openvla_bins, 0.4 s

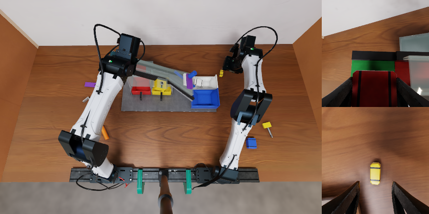R 367 -215 938, -6 -1 100, 96 27 6, 41. L -170 -196 711, -32 -37 87, 90 15 40, 52. Camera 891, -1 -32 -95

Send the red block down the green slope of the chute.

128 128 128 128 128 128 113 124 126 136 128 128 128 29
